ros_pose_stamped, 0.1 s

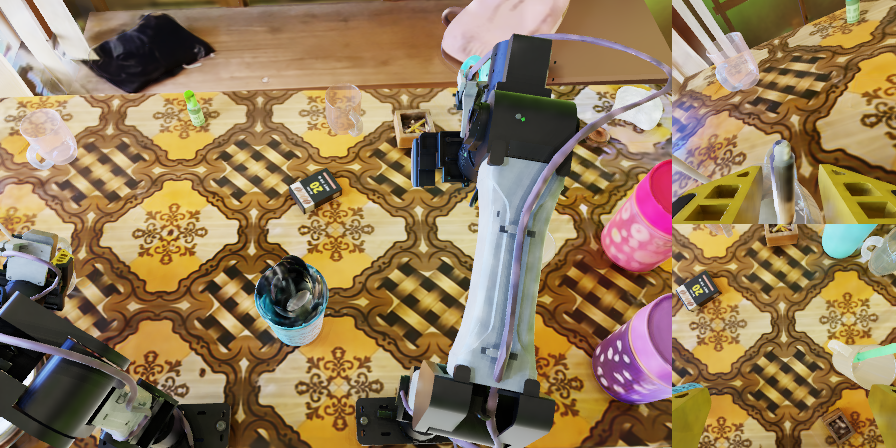R 269 -250 322, 47 -2 -88, -4 -100 0, 94. L 264 398 119, 92 2 -38, -11 -94 -32, 32. Camera -121 -70 878, 49 -1 -87, -3 -100 -1
right_pose: {position: {x: 0.2688, y: -0.2497, z: 0.3217}, orientation: {x: 0.970, y: -0.019, z: 0.241, w: 0.006}}
right_gripper: {position: 0.0944}
left_pose: {position: {x: 0.2640, y: 0.3982, z: 0.1188}, orientation: {x: -0.820, y: 0.137, z: -0.547, w: 0.101}}
left_gripper: {position: 0.0323}

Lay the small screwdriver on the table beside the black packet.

left_pose: {position: {x: 0.2773, y: 0.4039, z: 0.1131}, orientation: {x: -0.819, y: 0.127, z: -0.547, w: 0.118}}
left_gripper: {position: 0.0321}
